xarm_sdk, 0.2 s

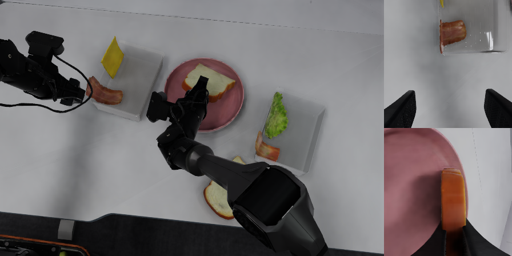R 434 -21 81, 84 -14 -53, 50 -22 84, 10. L 355 263 175, 23 -19 -96, -24 -96 13, 65. Camera 7 -50 923, 37 4 -93, 11 -99 0
right.set_servo_cartesian([434.3, -20.8, 81.3, 122.4, -6.7, 76.3])
right.set_gripper_position(88)
left.set_servo_cartesian([355.5, 263.4, 175.2, 172.1, -15.2, -11.7])
left.set_gripper_position(551)

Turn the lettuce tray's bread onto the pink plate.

right.set_servo_cartesian([429.9, -19.1, 80.5, 122.4, -6.7, 76.2])
right.set_gripper_position(425)
left.set_servo_cartesian([355.5, 263.4, 175.2, 172.1, -15.2, -11.6])
left.set_gripper_position(382)
